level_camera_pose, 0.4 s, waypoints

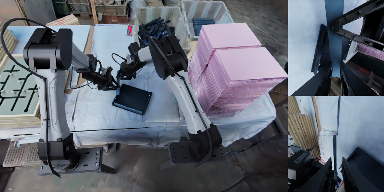R -121 677 528, -71 70 -5, 70 71 4, 26. L -133 677 453, 71 71 5, 70 -71 6, 21. Camera 768, 3 86 51, 100 -4 0
R470669382429570495570571504026 L467669363571571505570429506021

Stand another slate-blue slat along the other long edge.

R469669382429571496571571504016 L467669363571571505570429505000
